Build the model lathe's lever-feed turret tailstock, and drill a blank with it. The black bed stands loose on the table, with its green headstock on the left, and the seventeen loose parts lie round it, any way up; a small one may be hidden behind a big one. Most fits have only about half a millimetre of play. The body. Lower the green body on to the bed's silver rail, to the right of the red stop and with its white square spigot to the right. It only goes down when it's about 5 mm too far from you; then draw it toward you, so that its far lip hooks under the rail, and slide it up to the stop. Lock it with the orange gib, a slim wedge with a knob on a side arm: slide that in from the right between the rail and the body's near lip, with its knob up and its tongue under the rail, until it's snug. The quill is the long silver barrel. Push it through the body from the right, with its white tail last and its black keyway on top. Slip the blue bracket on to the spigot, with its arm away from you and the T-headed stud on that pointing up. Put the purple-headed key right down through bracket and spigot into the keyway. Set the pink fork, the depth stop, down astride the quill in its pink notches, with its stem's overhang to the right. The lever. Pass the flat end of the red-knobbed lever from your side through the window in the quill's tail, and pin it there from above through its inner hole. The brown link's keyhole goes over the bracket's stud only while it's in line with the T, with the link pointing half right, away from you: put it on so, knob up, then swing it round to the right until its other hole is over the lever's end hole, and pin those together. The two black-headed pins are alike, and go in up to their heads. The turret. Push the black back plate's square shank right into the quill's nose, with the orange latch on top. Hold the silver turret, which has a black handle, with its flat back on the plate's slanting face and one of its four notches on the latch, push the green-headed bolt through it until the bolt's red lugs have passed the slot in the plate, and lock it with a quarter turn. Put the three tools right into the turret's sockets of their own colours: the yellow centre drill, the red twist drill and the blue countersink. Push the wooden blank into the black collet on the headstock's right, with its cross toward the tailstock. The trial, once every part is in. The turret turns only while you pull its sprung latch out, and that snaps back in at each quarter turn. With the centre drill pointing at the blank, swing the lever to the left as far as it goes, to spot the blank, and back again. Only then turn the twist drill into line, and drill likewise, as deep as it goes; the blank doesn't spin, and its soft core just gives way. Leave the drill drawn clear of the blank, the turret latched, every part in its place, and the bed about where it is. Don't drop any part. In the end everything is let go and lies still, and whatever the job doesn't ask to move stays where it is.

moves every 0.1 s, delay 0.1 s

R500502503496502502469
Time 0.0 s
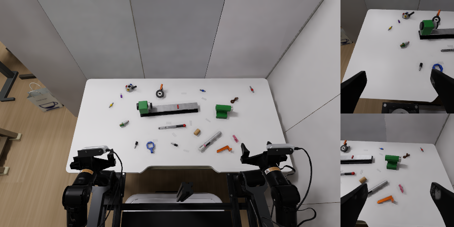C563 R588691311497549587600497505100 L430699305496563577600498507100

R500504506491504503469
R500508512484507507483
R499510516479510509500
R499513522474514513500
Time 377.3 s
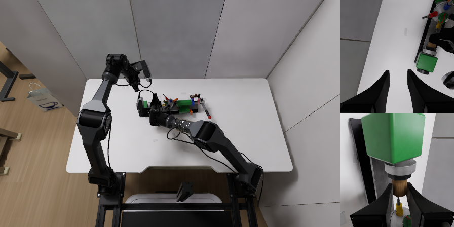C563 R482741384495572569494431572021 L461703396518594529536521409027

hold
R498499500
R497500499
R497500499
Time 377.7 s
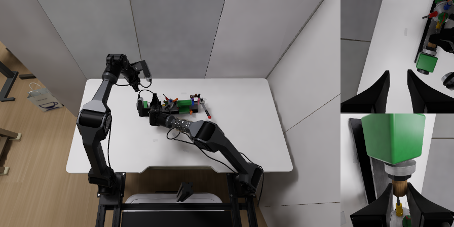C563 R482741384495572569494431572021 L461703396518594529536521409027

R496500499
R496500499
R496500499
R496500499
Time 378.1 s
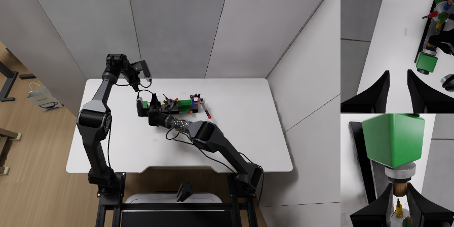C563 R481741384495572569494431572021 L461703396518594529536521409027

R496500499
R496500499
R496500499
R497500499
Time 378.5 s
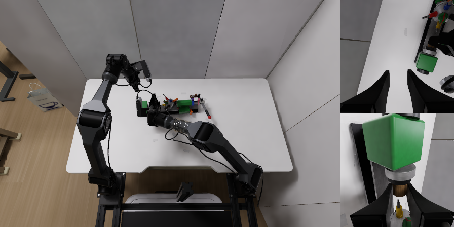C563 R481741384496572569494431572021 L461703396518594529536521409027

R497500499
R497500499
R497500499
R497500499
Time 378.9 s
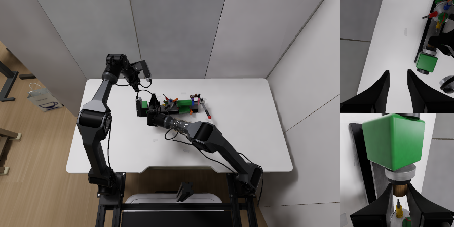C563 R481741384497572569494431572021 L461703396518594529536521409027

R497500499
R497500499
R497500499
R498500499
R498500499
R498501499
R498500499
R498500499
R498500499
R498500499
R498500499
R498500499
hold
hold
R500500500
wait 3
R500500500500500500514
R500500500500500500508
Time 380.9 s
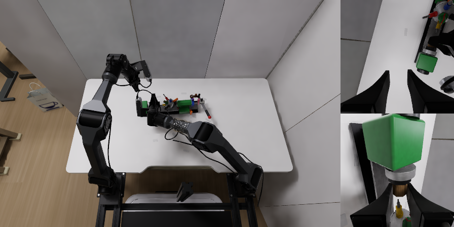C563 R481741384496572569494431572023 L461703396518594529536521409027

hold
R504499502
R504500502
R504500502
R503500501
R503500501
R503500501
R503500501
R503500501
R503500501
R503500501
R503500501
R502500501
R502500501
hold
R503500502
R504500503
R506500504
R508500506
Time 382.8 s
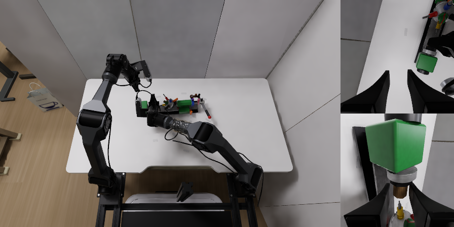C563 R480741383495572569493431572030 L461703396518594529536521409027

R507499506500501500495
R505499505500501500495
R505499505500501500492
R505500504500500500492
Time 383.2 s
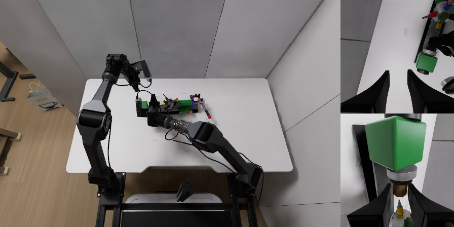C563 R480741383495572569493431572024 L461703396518594529536521409027

R505501503500501499492
R505501503500501499495
R504501503500501499495
R502501502500500500506
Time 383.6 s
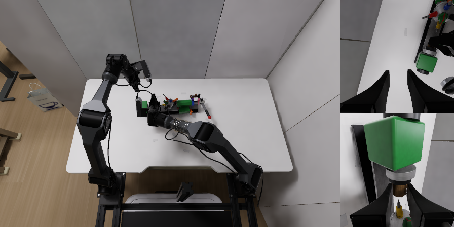C563 R480741383495572569494431572022 L461703396518594529536521409027

R501500502
R500500501
R500501501
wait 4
R499500501500501500490
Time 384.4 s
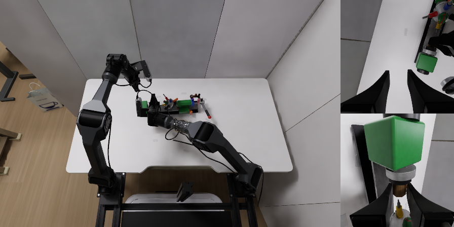C563 R480741383495572569493431572022 L461703396518594529536521409027

hold
hold
R498501501
R498500501
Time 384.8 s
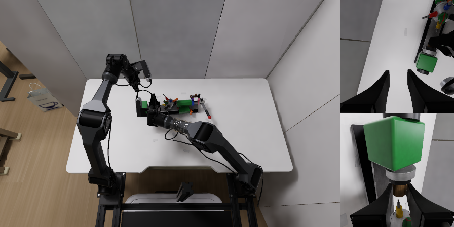C563 R480741383496572569494431572022 L461703396518594529536521409027

R497500501
R497500501
R497501501
R497500501
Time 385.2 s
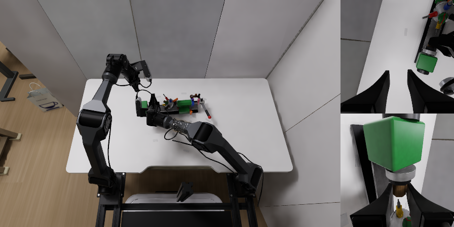C563 R480741383497573569494431572022 L461703396518594529536521409027

R497500501
R497500501
R497500501
R497501501
R497501501
R496500500
R496500499
R495499499
R494499498
R495499498
R495499498
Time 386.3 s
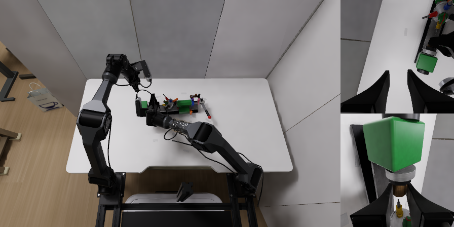C563 R480741383498573569494431572022 L461703396518594529536521409027

R495499498
R495499498
R495499498
R495500499
R496500499
R497500500
R497499499
R497499498
R497499498
R497498497
R497498498
R497498498
R497498498
R497498498
R498498498
R498498498
R498499498
R498499498
R498499498
R499499498
R498499498
R499499498
R499499498
